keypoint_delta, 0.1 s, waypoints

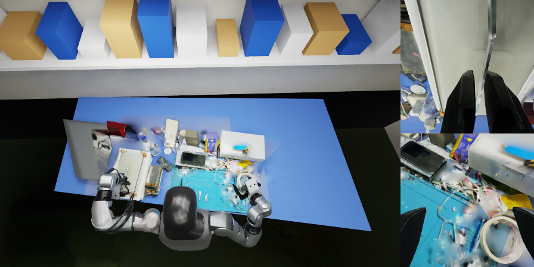R 227 953 161, -37 57 73, 90 5 42, 82. L -374 1002 183, 1 98 21, -100 -1 10, 9. Camera 1157, 2 91 41, 100 -2 0

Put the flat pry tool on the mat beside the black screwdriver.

R500500500 L551496500512500498495499499
